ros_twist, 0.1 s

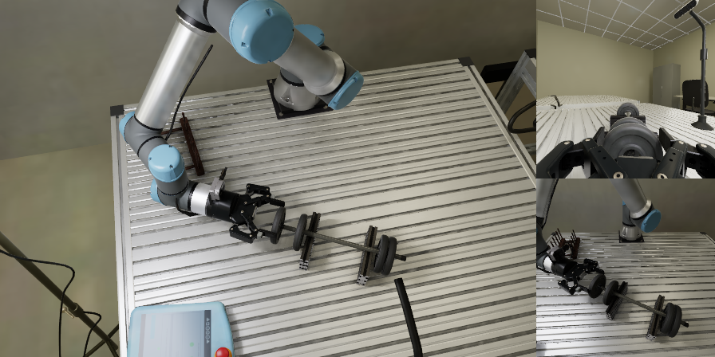R 465 -172 98, 49 87 0, 87 -49 0, 85. Camera 997 -316 1126, -53 12 -84, 22 98 0

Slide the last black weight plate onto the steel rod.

twist: {linear: {x: 0.014, y: 0.024, z: 0.000}, angular: {x: 0.00, y: 0.00, z: 0.00}}
gripper: {position: 0.075}
